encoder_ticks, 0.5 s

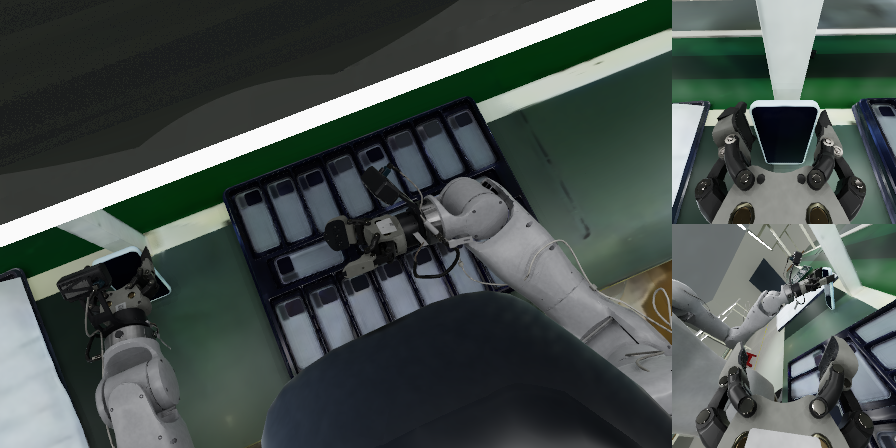R joints -79 -60 71 -95 9 -45 59, 333 -37 217, 5 100 6, 72 0 -70, 104. L joints 97 -81 -94 -107 78 -2 -22, 479 308 133, 93 0 -36, 0 -100 1, 87. Camera 191 18 1015, 23 -9 -97, -39 -92 0
1146,1367,2858,967,2154,1540,2721,104,3150,1125,974,834,2941,2024,1799,87

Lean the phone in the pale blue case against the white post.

1145,1365,2862,967,2154,1541,2727,104,3140,1125,978,845,2944,2024,1801,62
